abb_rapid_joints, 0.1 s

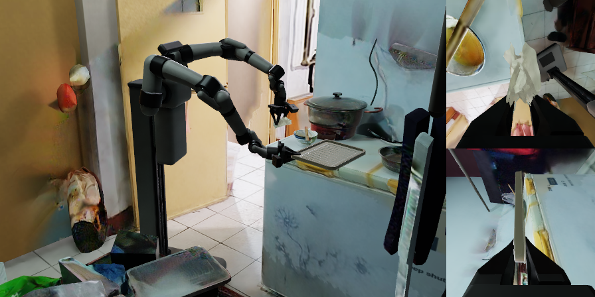R joints -81 1 -122 -69 -129 -23 -61, 589 -2 69, 97 22 -5, -5 -1 -100, 14. L joints -96 41 -97 -73 72 63 -35, 437 275 125, -2 -4 -100, -55 -84 4, 24. Camera 870 -1716 726, -32 88 -34, 94 34 0
T_ROB_R: MoveAbsJ [-81.1,1.5,-122.3,-69.3,-128.7,-22.5,-60.6], vmax, fine, tool0;
T_ROB_R: g_MoveTo 13.9;
T_ROB_L: MoveAbsJ [-95.9,41.0,-96.6,-72.8,72.5,62.8,-35.1], vmax, fine, tool0;
T_ROB_L: g_MoveTo 24.1;

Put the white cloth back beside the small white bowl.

T_ROB_R: MoveAbsJ [-76.4,-10.4,-124.2,-55.9,-125.7,-22.3,-55.7], vmax, fine, tool0;
T_ROB_R: g_MoveTo 0.0;
T_ROB_L: MoveAbsJ [-90.7,38.0,-97.9,-68.1,71.7,65.2,-33.0], vmax, fine, tool0;
T_ROB_L: g_MoveTo 0.0;
